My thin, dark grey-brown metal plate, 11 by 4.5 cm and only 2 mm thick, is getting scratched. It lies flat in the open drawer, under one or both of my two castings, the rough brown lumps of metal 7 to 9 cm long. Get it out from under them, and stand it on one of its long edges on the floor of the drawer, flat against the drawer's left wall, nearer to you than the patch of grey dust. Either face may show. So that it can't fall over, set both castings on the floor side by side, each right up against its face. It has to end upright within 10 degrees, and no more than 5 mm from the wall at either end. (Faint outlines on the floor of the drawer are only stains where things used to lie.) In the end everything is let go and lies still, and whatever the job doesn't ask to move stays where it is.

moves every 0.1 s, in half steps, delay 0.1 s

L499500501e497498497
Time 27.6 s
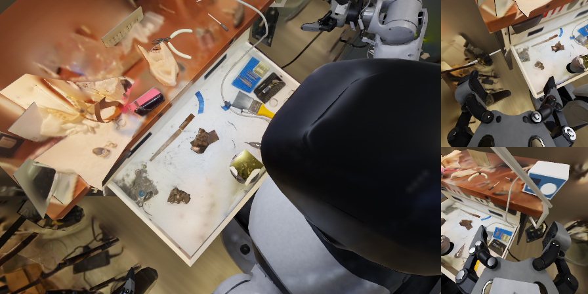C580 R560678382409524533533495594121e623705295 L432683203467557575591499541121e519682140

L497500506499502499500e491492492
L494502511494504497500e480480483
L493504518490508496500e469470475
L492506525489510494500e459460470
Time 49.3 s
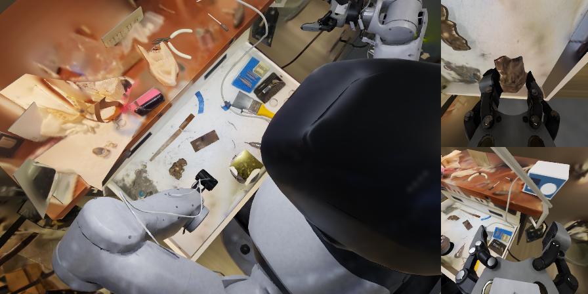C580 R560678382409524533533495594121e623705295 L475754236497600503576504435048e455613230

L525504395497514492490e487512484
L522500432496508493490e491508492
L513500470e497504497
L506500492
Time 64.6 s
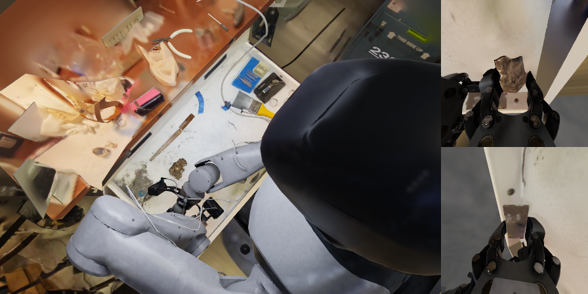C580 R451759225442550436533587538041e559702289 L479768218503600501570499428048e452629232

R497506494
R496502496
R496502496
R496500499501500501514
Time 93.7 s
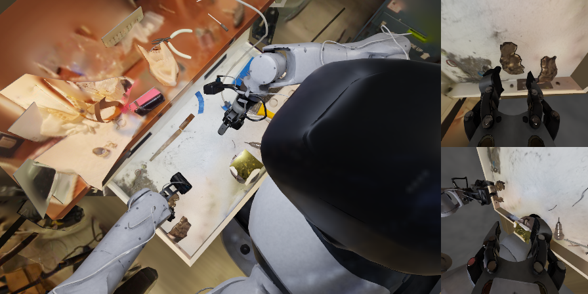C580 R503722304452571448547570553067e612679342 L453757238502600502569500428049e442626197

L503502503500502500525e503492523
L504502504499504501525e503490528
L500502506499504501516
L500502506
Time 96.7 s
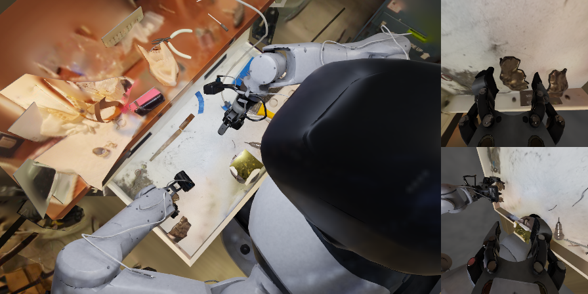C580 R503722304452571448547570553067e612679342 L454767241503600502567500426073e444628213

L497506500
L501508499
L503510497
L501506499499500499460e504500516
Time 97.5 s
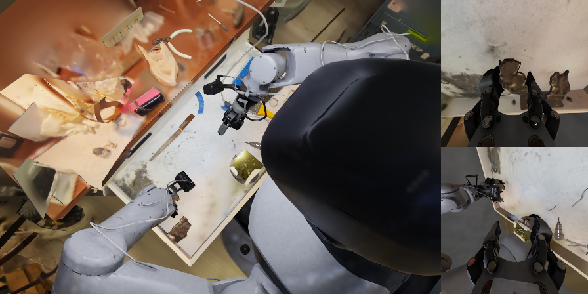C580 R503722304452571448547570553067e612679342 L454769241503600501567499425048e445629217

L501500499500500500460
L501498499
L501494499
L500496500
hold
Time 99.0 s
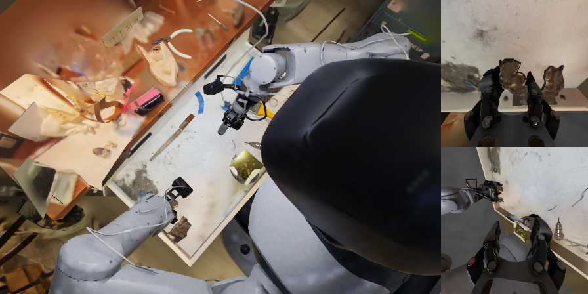C580 R503722304452571448547570553067e612679342 L454769234502600501572499430048e445627215

L496498482
L494500483500496500490
L493500490
L491500489
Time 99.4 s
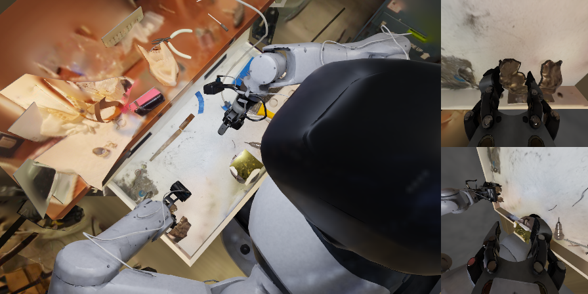C580 R503722304452571448547570553067e612679342 L453768230502600501574499433048e444626213

L491500492
L492500494e503494508
L493500496e504494513
L490498496
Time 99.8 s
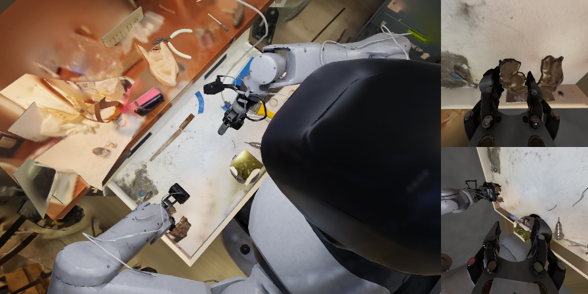C580 R503722304452571448547570553067e612679342 L452769229503600501574499433048e444626212

L492500494
L493500496
L493500493
L492500494
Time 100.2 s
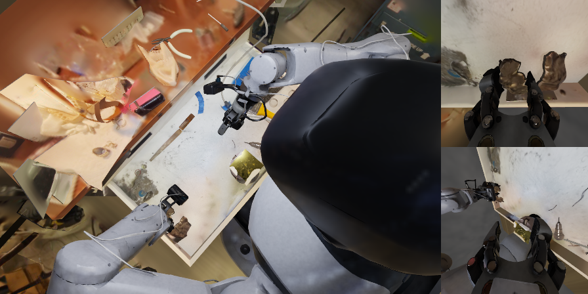C580 R503722304452571448547570553067e612679342 L451769227502600501574499433048e445625213

L492500494
L493500496
L496500496
L496502499
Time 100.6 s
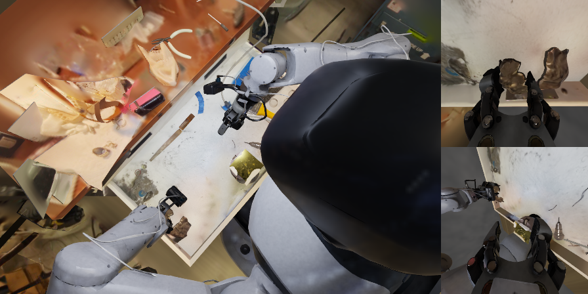C580 R503722304452571448547570553067e612679342 L450769227503600501574499433048e444625212

L496502499500500500514e503500511
L497502497500500500510e503500511
L497502497499500501508
hold
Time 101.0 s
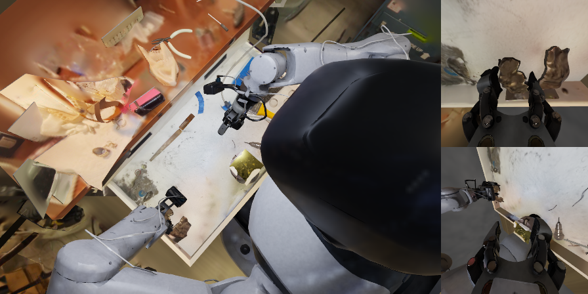C580 R503722304452571448547570553067e612679342 L449769226503600501574499433056e445625213

hold
hold
L500492500
L501484501
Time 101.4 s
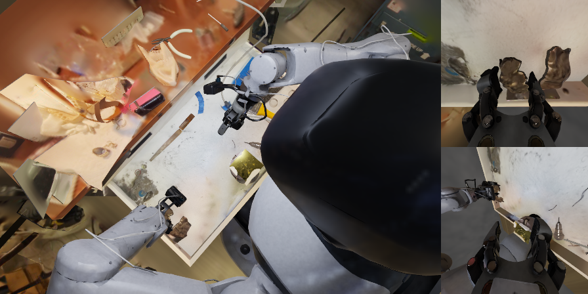C580 R503722304452571448547570553067e612679342 L449769226502600501574499433056e445625213

L501478501
L504476501
L504476501
L504476501
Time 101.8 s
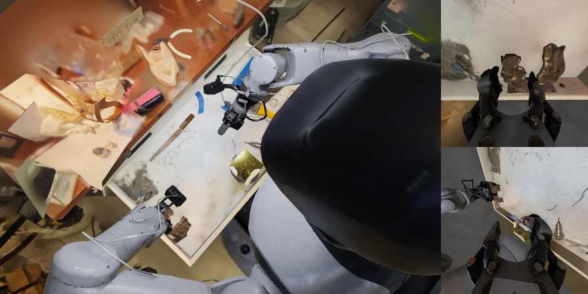C580 R503722304452571448547570553067e612679342 L449765227502600501574499433056e445621213

L501478501
L501478501
L503480503
L506482503
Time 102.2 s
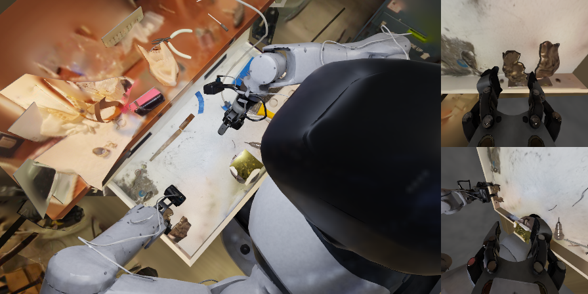C580 R503722304452571448547570553067e612679342 L449761227502600501574499433056e446617212

L506484503
L506484503
L503490503
L501496501
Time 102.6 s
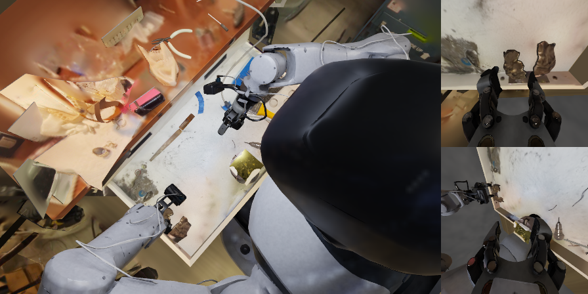C580 R503722304452571448547570553067e612679342 L450758228502600501574499433056e446615211

hold
hold
L513474504e501482482
L535422515500496500500e508448443
L557382531503498500500e517428412
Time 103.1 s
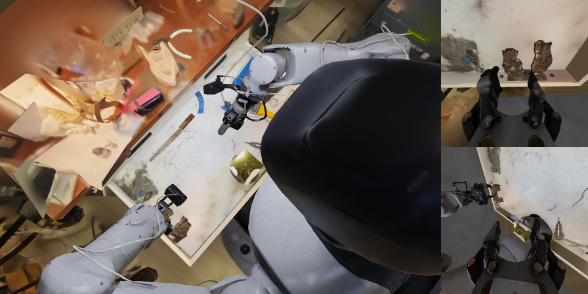C580 R503722304452571448547570553067e612679342 L452753227502600500575498434056e447612208

L551396534506502500500e518442422
L526448523506504500500e511472460
L507486510
hold
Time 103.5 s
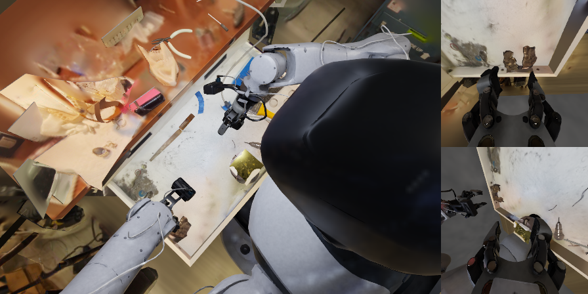C580 R503722304452571448547570553067e612679342 L459738232502600501574500433056e449603197

hold
hold
hold
hold
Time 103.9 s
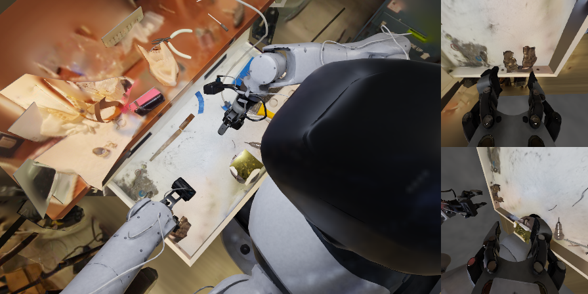C580 R503722304452571448547570553067e612679342 L459738232502600502574500433056e449603197

hold
hold
hold
hold
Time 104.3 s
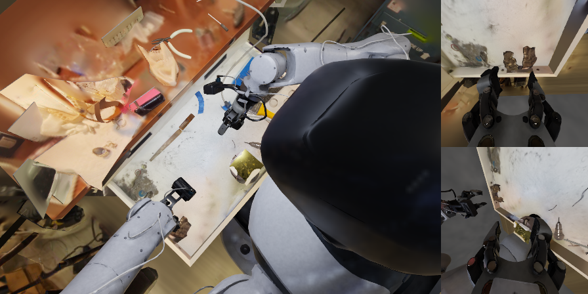C580 R503722304452571448547570553067e612679342 L459738232502600502574500433056e449603197

hold
hold
hold
hold
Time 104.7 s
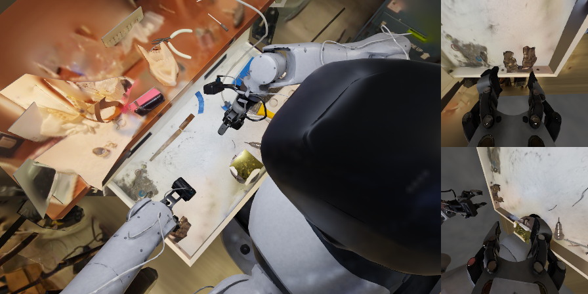C580 R503722304452571448547570553067e612679342 L459738232502600502574500433056e449603197

done
